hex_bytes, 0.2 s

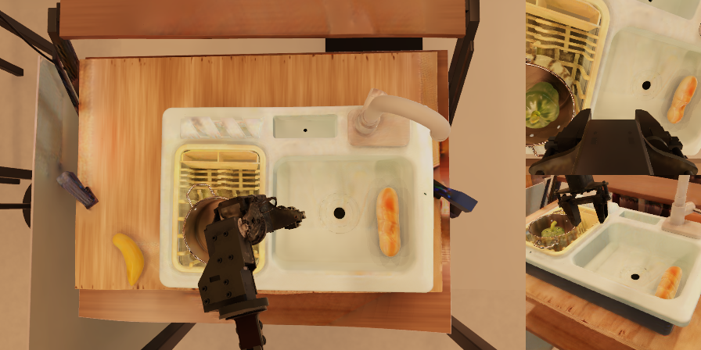R -40 657 -25, 24 97 3, 94 -24 24, 45. Camera 769, -8 99 6, 100 8 0

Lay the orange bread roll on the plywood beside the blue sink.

80CA5A9597517F59122BD
